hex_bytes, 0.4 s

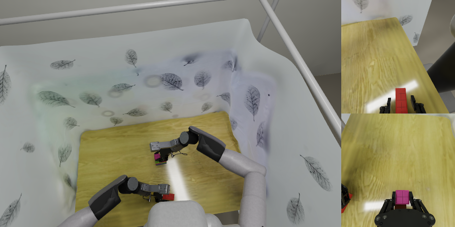R -100 1114 342, -63 76 -12, -20 -2 98, 31. L -48 1173 147, 64 76 -7, -11 0 -99, 50. Camera 1225, -2 88 48, 100 2 0

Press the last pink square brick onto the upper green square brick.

7948008AE800800800FFF800800800800800800499
